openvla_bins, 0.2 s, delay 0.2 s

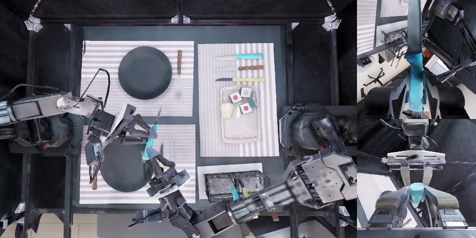R -79 87 547, -56 -83 5, 55 -42 -72, 20. L -72 48 574, 81 43 39, 57 -43 -70, 19. Camera 863, -1 -6 -100

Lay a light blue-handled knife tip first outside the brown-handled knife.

128 128 128 128 128 128 0 129 128 128 128 128 128 0
